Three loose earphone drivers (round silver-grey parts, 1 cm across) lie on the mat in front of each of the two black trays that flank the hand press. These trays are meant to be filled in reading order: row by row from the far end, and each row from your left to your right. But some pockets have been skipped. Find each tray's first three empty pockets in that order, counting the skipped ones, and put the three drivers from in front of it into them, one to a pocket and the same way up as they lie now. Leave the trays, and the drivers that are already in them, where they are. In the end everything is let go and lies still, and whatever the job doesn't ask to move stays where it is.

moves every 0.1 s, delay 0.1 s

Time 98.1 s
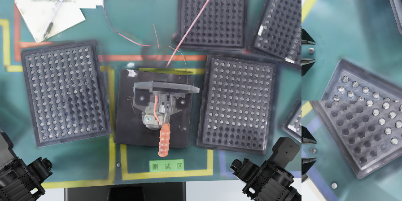C585 R584715205500600500576500436023e593617135 L442715208500600500582500557023e396617149

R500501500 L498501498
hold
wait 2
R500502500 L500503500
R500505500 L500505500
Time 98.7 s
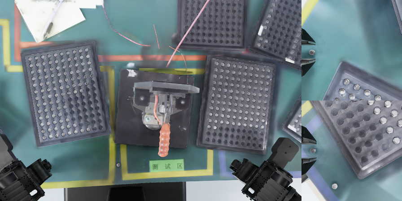C585 R584715205500600500576500435023e593617135 L441716207500600500582500557023e396617149

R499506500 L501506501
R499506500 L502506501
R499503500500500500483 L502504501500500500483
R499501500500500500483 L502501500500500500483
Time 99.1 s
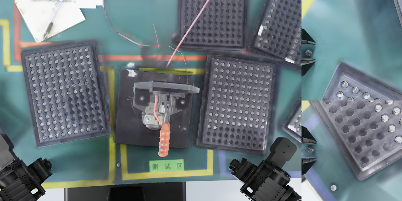C585 R584717205500600500576500435020e592618136 L441718207500600500582500558020e397618149

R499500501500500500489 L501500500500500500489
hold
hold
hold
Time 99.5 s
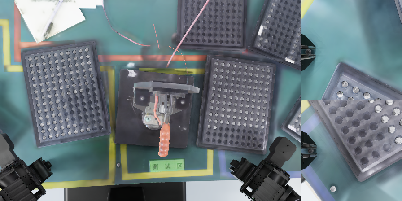C585 R584717205500600500576500435009e592618136 L442718207500600500582500558008e397618150

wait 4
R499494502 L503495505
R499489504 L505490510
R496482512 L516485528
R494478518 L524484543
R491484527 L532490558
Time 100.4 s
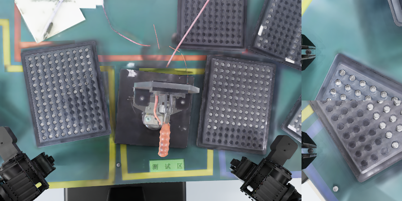C585 R582711208500600499576499435009e592619137 L447713216499600499582501558008e402623155

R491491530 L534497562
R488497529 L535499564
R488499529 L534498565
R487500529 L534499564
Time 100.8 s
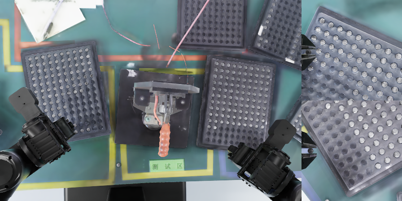C585 R579709218500600499576499435009e591624143 L459713237499600499582501558008e412634170

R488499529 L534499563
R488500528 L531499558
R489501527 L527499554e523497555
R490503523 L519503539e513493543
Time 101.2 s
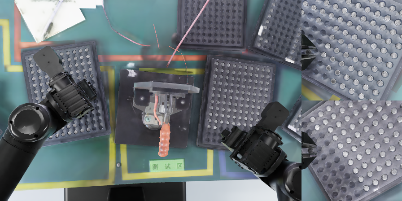C585 R574709230500600499576500435009e590629153 L474713262500600499582500558008e426638192

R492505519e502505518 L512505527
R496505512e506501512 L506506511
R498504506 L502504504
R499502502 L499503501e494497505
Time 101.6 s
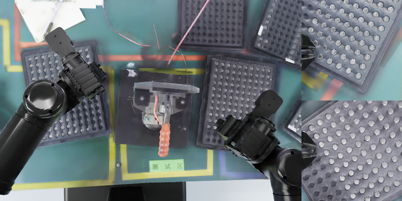C585 R572711235500600500576500435009e590631158 L477714269500600500582500558008e430636202

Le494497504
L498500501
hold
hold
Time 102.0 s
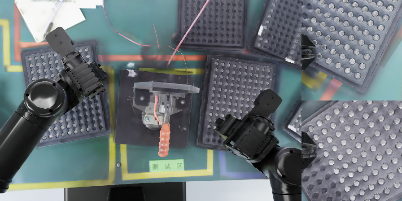C585 R571711235500600500576500435009e590631159 L477714269500600500582500558008e429636203

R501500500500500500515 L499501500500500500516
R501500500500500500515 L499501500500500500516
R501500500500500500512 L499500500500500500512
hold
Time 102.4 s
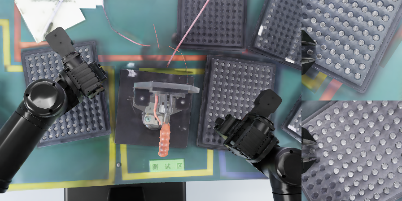C585 R571711235500600500576500435021e590631159 L477715269500600500582500558021e429636203

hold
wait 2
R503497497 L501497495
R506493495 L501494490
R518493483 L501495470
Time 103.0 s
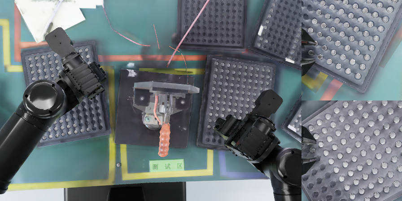C585 R572710234499600500576500435023e592629157 L477713268500600500582500557023e427636200

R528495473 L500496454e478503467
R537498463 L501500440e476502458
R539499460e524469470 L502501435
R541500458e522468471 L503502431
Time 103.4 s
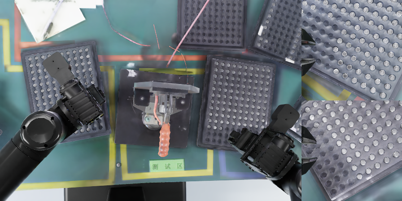C585 R583709224499600501576501435023e597623149 L477712251500600501581500558023e421637189

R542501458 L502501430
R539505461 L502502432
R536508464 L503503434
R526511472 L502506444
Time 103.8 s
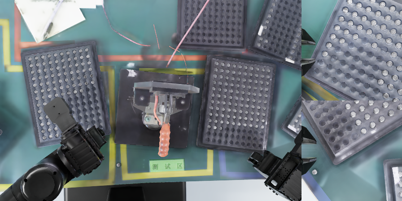C585 R598710210499600501576501436023e603613140 L477712226499600501582500558023e415635171

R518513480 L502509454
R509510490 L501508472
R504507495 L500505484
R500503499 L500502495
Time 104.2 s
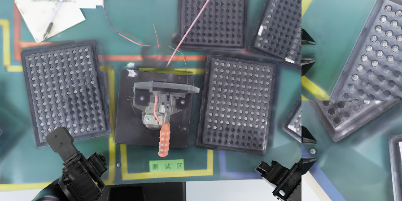C585 R604714203500600500576500435023e604610138 L477715211500600500582500557023e412633161

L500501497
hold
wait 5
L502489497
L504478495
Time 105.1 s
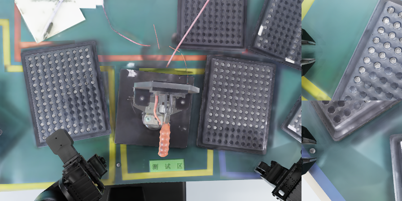C585 R604715203500600500576500435023e604610138 L477715210500600500582500558023e412632160

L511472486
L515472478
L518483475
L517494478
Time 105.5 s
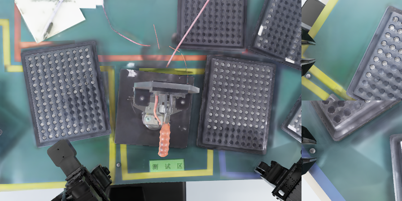C585 R604715203500600500576500435023e604610138 L481705204499600501582500558023e412631156

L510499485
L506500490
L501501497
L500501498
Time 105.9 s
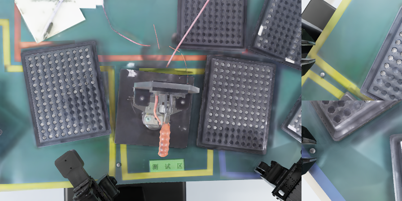C585 R604715203500600500576500435023e604610138 L485704199500600500582500557023e414631153

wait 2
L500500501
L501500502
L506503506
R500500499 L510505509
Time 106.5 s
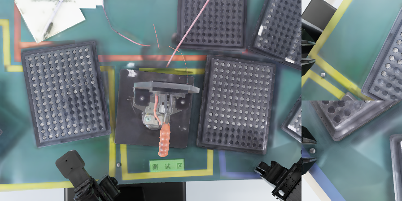C585 R604715203500600500576500435023e604610138 L485704199500600500582500558023e415632153

L514511511
L515515512
R499501499 L514519513
R499501499 L514521513
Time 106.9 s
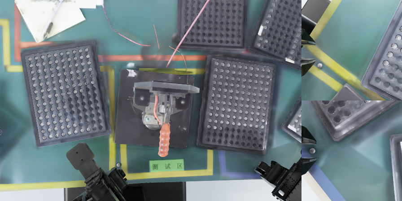C585 R604715203500600500576500435023e604610138 L491710204500600500582500558023e422635157

R499504499 L511520510
R500506499 L509517508
R500507499 L505512506
R500505500 L504507504
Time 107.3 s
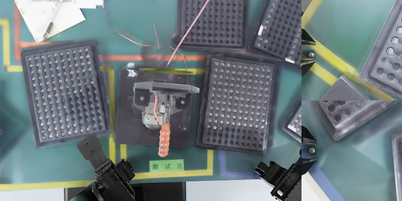C585 R604716203500600500576500436023e604610138 L495717206500600500582500558023e427637159

R500503500500500500483 L502503502500500499483
R500501501500500500483 L501501501500501499483
R500501500500500500488 L500500501500501500489
hold
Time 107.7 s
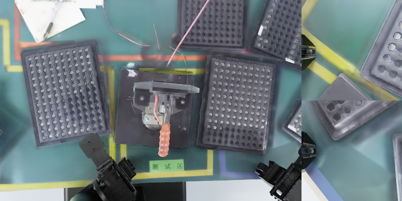C585 R604717203500600500577500436009e604611138 L496718207500600500582500557008e427638160

hold
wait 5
R500494501 L496494503
R499488501 L491487507
R494481508 L479480524
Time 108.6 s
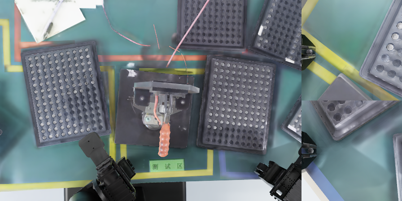C585 R603715203500600500576500435009e604611138 L494716208500600499582501557008e425638162

R489478514 L470477538
R480484525 L468484552
R474490533 L472492557
R467495537 L477499560
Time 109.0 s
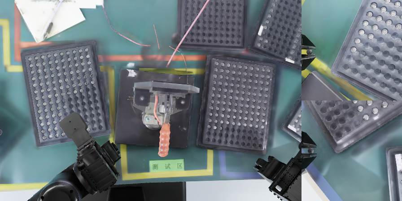C585 R597710210501600499576499435009e603613141 L484710224501600499583500556008e420637171

R467497538 L480502561
R467499538 L485503560
R468499538 L488503561
R470499535 L488503556
